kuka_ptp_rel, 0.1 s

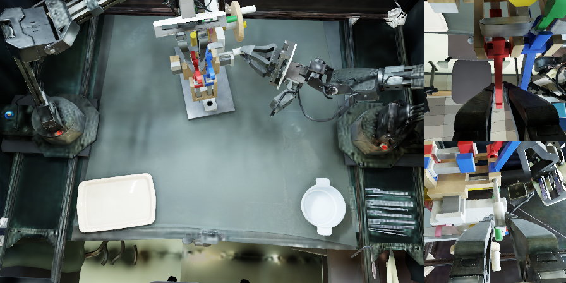R joints -13 -20 54 10 -35 -98, 111 -62 286, 30 96 0, 1 -1 100, 12. L joints 28 16 -28 -44 107 -88, 49 48 320, -66 -15 -73, 23 -97 -1, 8. Camera -303 -5 972, 27 2 -96, 4 -100 -1

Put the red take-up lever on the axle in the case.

R: GRIP(0.0)
L: PTP_REL {A1 0.08, A2 0.09, A3 -0.15, A4 -0.01, A5 0.11, A6 0.03}
L: GRIP(0.0)
